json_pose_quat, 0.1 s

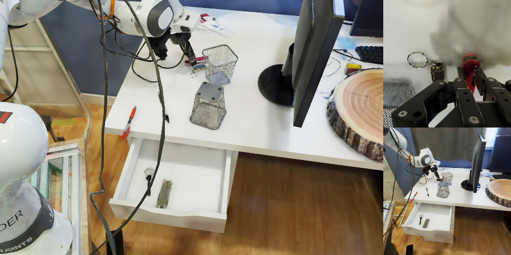R 482 593 15, 35 3 -94, -10 100 -1, 20. Camera 251 -308 745, 16 62 -77, 97 -25 0
{"arm": {"position": [0.482, 0.593, 0.015], "rotation": [0.176, -0.048, 0.983, 0.006], "gripper": 0.020}}

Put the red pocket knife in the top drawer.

{"arm": {"position": [0.448, 0.582, 0.062], "rotation": [0.170, -0.060, 0.984, 0.006], "gripper": 0.000}}
